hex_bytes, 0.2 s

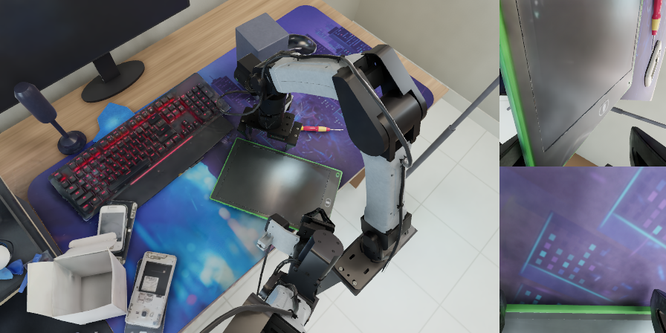R 48 746 444, -1 100 -3, 95 0 -31, 98. L 145 741 221, 29 57 77, 20 -82 53, 66. Camera 766, 0 90 44, 100 0 0

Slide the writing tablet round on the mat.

7FF80383E8028027F8000800800800800800800536
